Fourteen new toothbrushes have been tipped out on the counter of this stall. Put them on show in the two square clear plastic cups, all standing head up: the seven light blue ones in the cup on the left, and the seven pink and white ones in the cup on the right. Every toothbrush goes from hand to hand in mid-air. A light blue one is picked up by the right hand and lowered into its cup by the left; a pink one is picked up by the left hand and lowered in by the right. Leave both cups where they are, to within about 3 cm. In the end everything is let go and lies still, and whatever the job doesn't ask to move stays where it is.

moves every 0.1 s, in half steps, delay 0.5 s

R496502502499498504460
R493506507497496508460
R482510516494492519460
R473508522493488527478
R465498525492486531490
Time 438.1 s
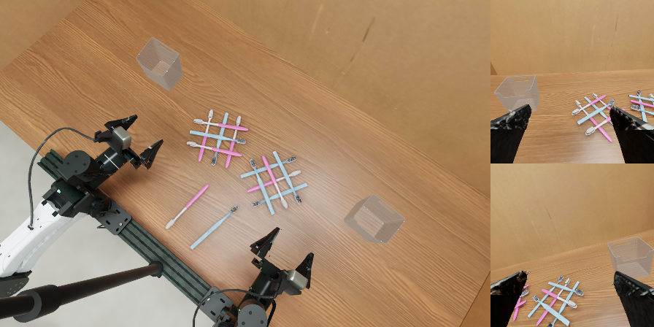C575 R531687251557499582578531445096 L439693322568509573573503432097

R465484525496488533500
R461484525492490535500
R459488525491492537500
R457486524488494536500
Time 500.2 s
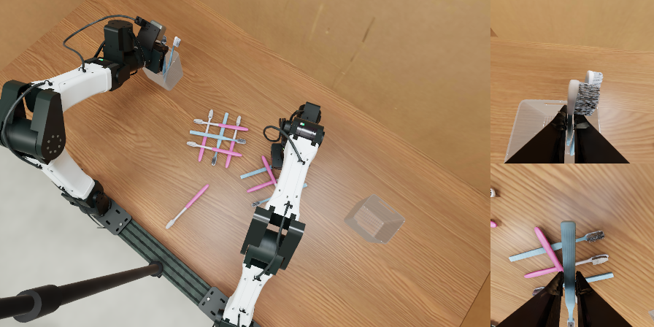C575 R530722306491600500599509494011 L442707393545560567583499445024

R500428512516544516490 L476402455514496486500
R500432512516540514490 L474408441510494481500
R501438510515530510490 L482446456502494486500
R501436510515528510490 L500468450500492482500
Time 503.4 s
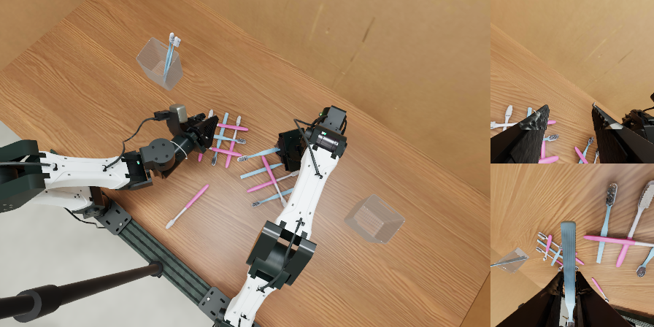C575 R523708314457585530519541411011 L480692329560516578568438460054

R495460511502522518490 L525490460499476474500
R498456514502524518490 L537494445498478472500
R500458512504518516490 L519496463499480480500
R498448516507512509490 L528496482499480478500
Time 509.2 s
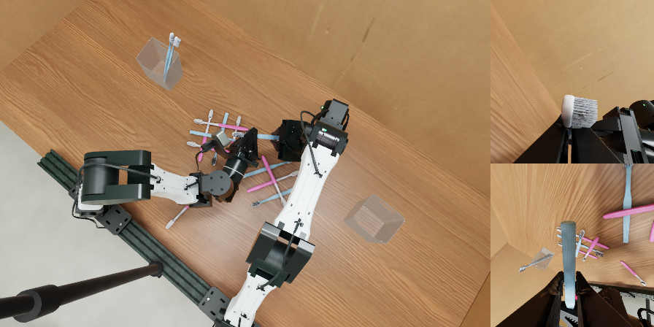C575 R520701320449577538489538408011 L508692322543495590544414474004

R527468490 L502494502
R533460494509490493500 L493488507
R540464495514480486500 L482482514
R523490505516468482500 L456468520501504508497
R505518511514462480500 L437448524500508512497
R499530510510468483500 L446432521501508504497
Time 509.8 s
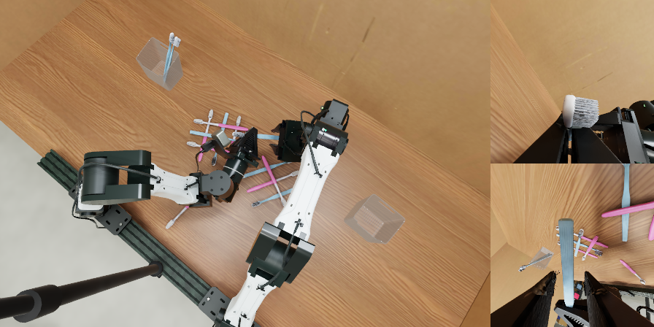C575 R520700319449577537489537408029 L508692322543495590544414474004

R497530508508470483500 L451428524501512504497
R489526511508470483500 L448446533500514516497
R486528514508470483500 L440448538501514520497
R481532512508468483500 L445440543500516516497
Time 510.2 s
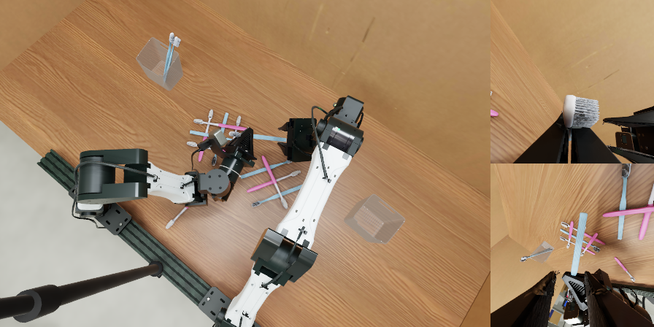C575 R524692317449577538500544410029 L504694324544499590552418474004

R483534510508468481500 L448446547501520520497
R483532510508468481500 L452454549501520520497
R481534512506468483500 L458456550501522520497
R482536514508466483500 L462460551501524522497
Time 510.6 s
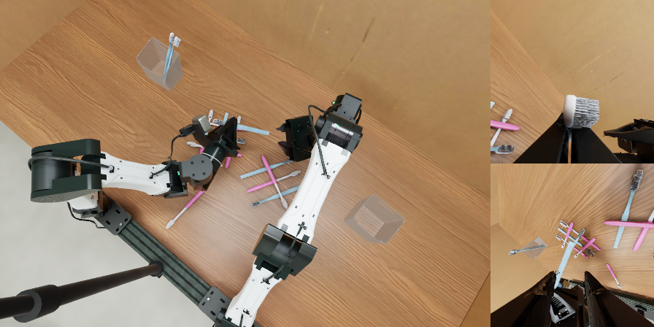C575 R523693318449578536516549414029 L494688329546506589560424474004

R481536512506468483500 L466460551501524522497
R481534510508468483500 L470446552505526520497
R481534512508468483500 L475432556506526517497
R481534512508468483500 L477424555508526515497
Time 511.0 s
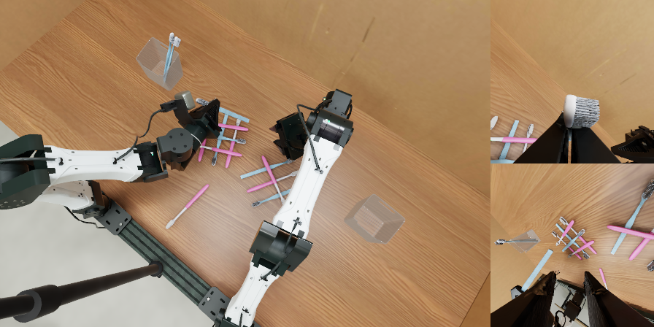C575 R519695320450580532535553422029 L482682340548517586571435474004

R479536513508466483500 L475424558508526515497
R479536513508466483500 L473426558510526517497
R479534513508468483500 L473426556510526517497
R479534511508468483500 L473430558510526519497
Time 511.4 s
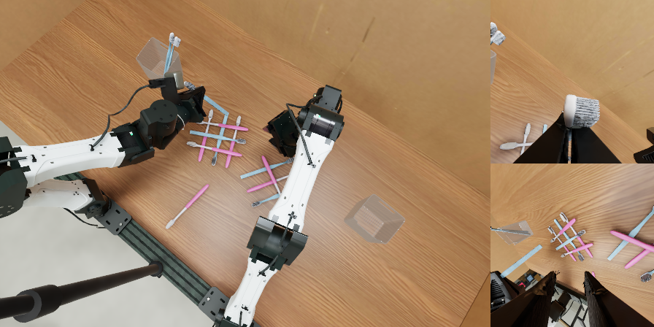C575 R515698321450582529550554432029 L473684350549532581580447472004

R479536511508466483500 L474436562511526523497
R481538512508468485500 L474446562509526523497
R481538512508466485500 L472448562509526525497
R479536513508466483500 L468446567509526525497
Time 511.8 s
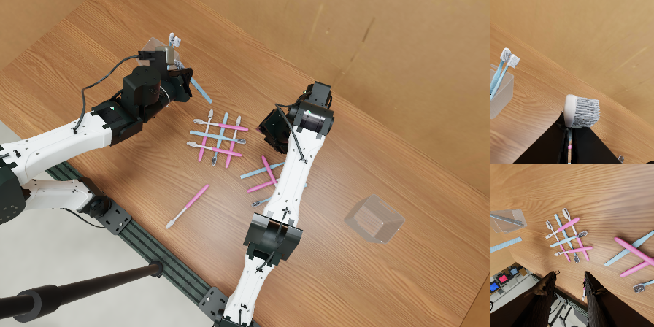C575 R512700322451583525563554445029 L464680361549542576585458468004

R479534513508466485500 L468444567511524525497
R477534511508466485500 L466444569513524525497
R479536509508466485500 L464446569513524525497
R479536509506468485500 L464448569513522525498
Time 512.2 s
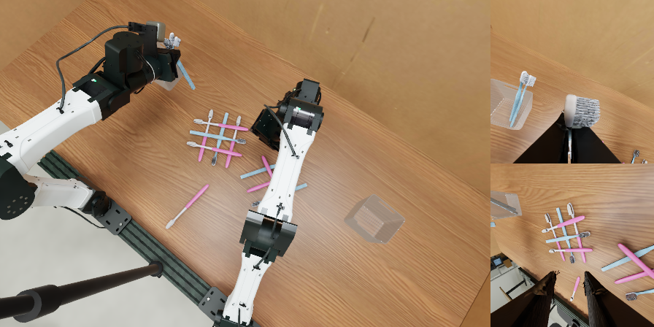C575 R508703323452585522574552459029 L457677371549552571587469462004

R477538509506466485500 L462468569511522527497
R477540509508464485500 L462484567512524529497
R479538507506466485500 L464496563511522527498
R479534507506468487500 L476518545512518517498
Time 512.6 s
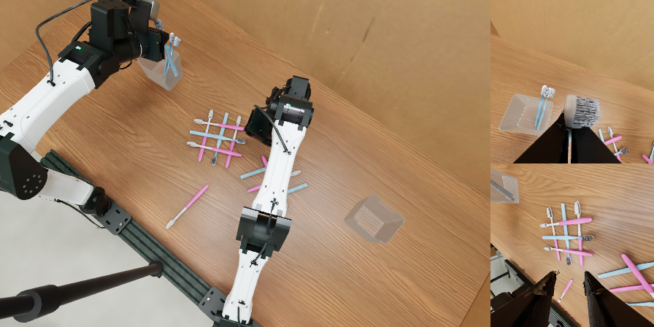C575 R504705324454587519583550475029 L449674382546561565588482456004

R479538507506468487500 L485534528513512508497
R479536507506468487500 L492552517510508503498
R477536507506466487500 L492578501502506502498
R477540507506464487500 L496584497
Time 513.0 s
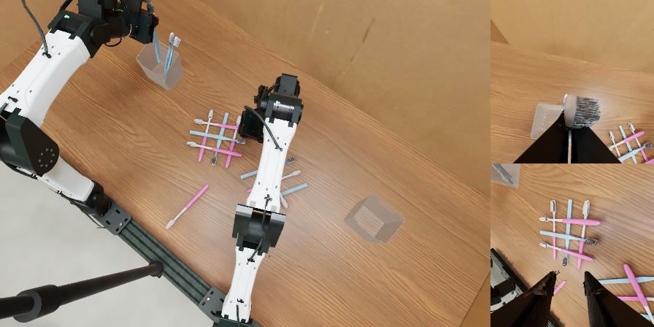C575 R500707325456588516588546493029 L442675392541568561586495449004

R476540505506466487500 L497584494
R474538505508460485500 L497584492
R468540504510456485500 L499584492
R466544504510452483500 L499572492
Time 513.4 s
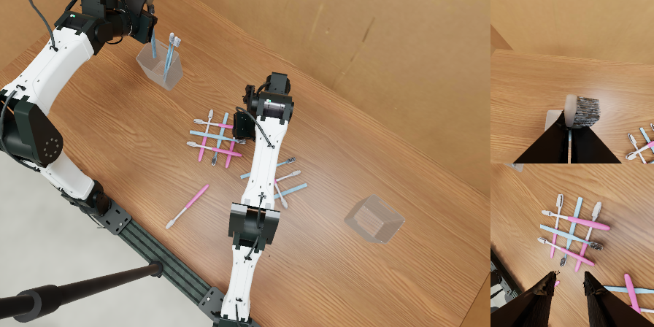C575 R496709326457589514590542509029 L441684396541566563583501445004

R464546503510450483500 L501560494
R466550500508450483500 L501538496
R466550502508450485500 L502524498
R466548504510448485500 L502512500
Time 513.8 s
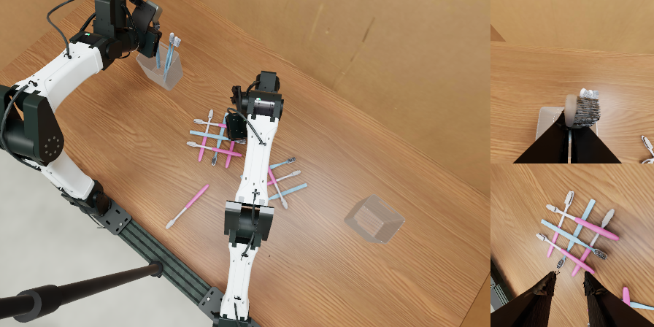C575 R492712327459590512589537526029 L441696395541566563583501445004

R467544506512448484500 L502504500
R466542504512448484500 L504502499500502498498
R467540506512448484500 L502502500499500496498
R467542508514448484500
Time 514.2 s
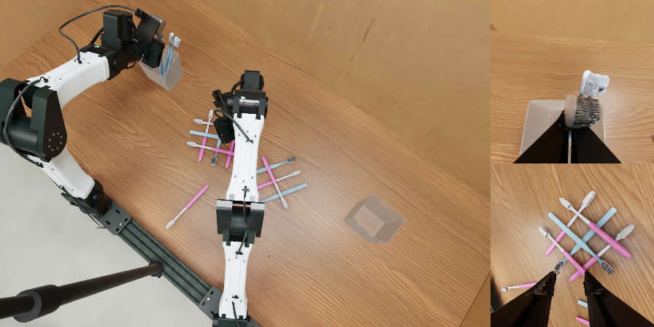C575 R485716327463592508580528552029 L440706394541567562583501444004

R467544506512448484500
R466546504512450484500
R466550504512450486500
R467550508512450486500
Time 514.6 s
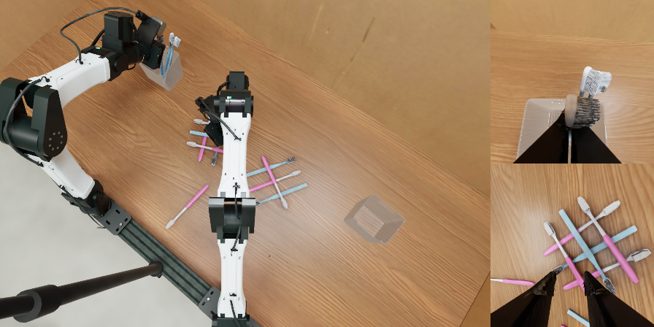C575 R479719327466594505565519573029 L440707394541567562583501444004

R468548504510452485500
R479542507508466487500
R486536514511476491500
R492532517511484493500
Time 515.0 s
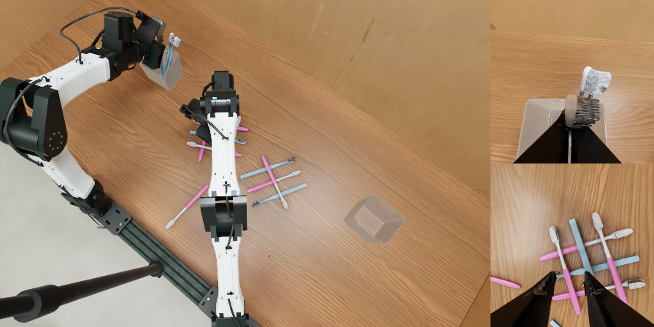C575 R474722329469595506547509588029 L440707394541567562583501444004

R495532511507488493500
R493518509507490493500
R491510509507492495500
R491506511507494495500
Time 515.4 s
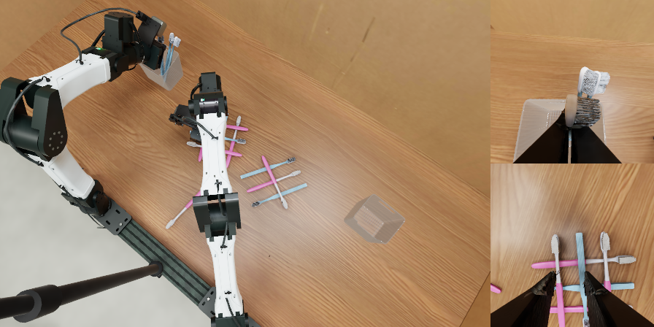C575 R469725331472596508528500596029 L441707394542567562583500444004

R494504513508498497500
R496502513508498497500
R497504504
hold
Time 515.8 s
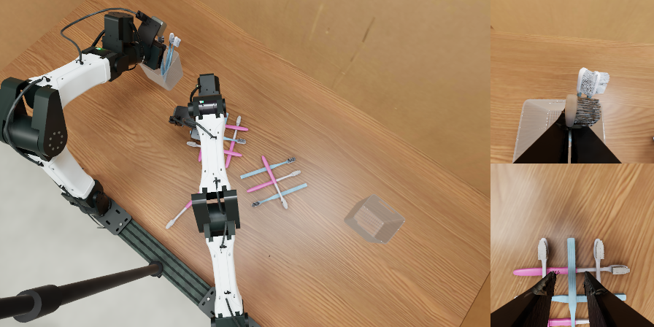C575 R468730334472595512521494597029 L441707394542567562583499444004

hold
hold
hold
hold
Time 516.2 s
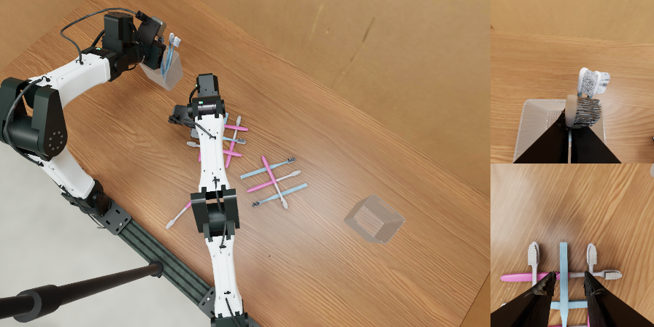C575 R467730337472595516520489597029 L441707394542567562583499444004

R498496498
R500494500
R502492500
R502488502
R500488502
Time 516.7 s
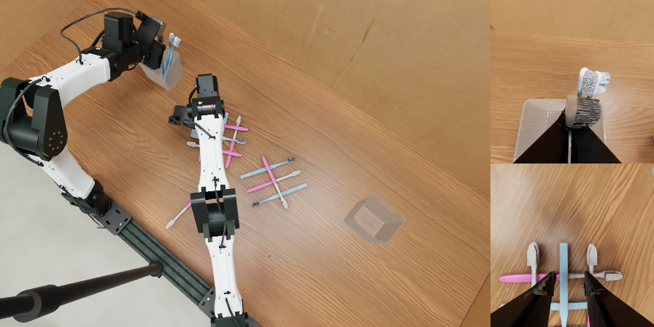C575 R467731337473595516519489598029 L441707394542567562583499444004

R501486504
R501486504
R501486504
R501486504
